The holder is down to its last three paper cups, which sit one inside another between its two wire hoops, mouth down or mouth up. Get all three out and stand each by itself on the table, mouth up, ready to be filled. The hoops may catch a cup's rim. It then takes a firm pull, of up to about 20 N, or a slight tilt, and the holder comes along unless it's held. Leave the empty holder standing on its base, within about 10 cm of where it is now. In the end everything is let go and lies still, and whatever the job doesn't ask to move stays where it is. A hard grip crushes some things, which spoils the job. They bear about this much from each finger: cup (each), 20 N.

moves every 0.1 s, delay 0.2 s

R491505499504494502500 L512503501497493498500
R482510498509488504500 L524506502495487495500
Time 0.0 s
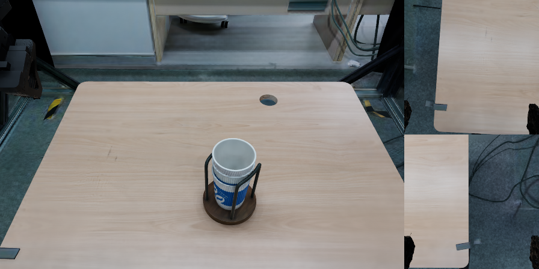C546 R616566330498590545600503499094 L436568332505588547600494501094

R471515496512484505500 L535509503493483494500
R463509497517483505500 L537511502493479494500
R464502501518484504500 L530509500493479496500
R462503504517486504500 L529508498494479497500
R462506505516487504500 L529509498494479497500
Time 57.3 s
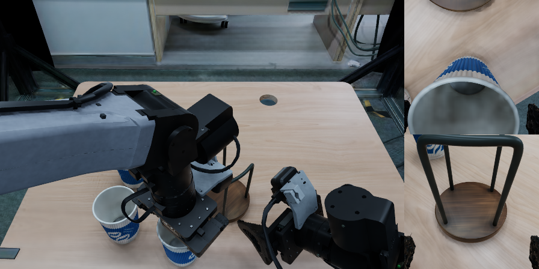C546 R528626328437544564571499570093 L492620311511599506577495437093

L493460495
L491462492497500503500
L491474491496500504500
L491485491496500503500
L491494491496500503500
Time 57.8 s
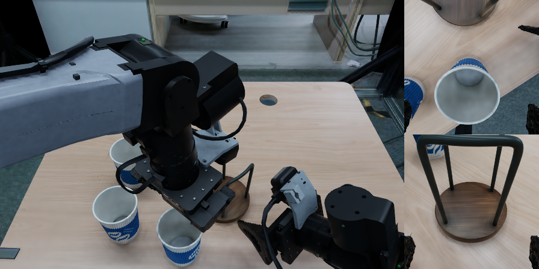C546 R528626328437544564571499570093 L494605313513599509577495437093

L493497493497500503500
L495496495
L496496496
L497496497
L498497498
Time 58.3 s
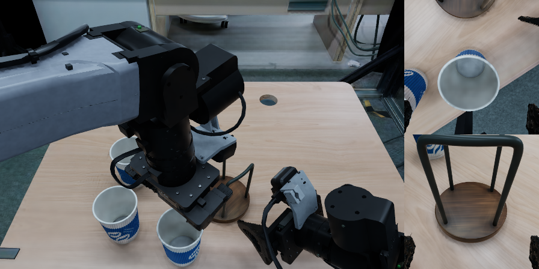C546 R528626328437544564571499570093 L492604311511599506577495437093

L499498499
hold
hold
hold
hold
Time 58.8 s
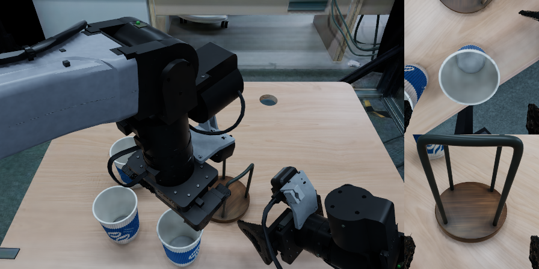C546 R528626328437544564571499570093 L491604311510599505577496437093

hold
hold
hold
hold
hold
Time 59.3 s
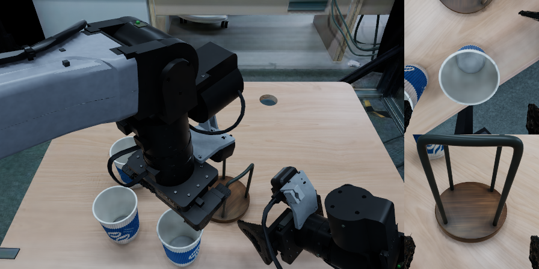C546 R528626328437544564571499570093 L491603311510599505577496437093

hold
hold
hold
hold
hold
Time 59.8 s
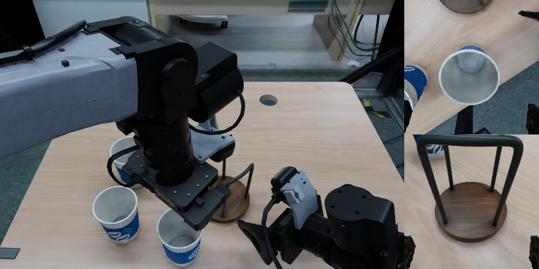C546 R528626328437544564571499570093 L491603311510599505577496437093

hold
hold
hold
hold
hold
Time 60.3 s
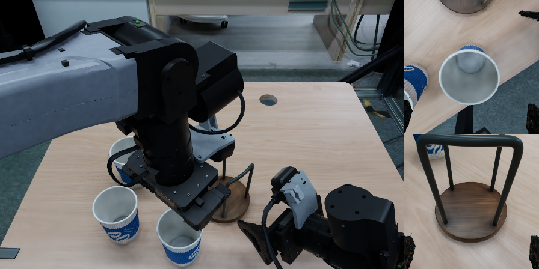C546 R528626328437544564571499570093 L491603311510599505577496437093

done
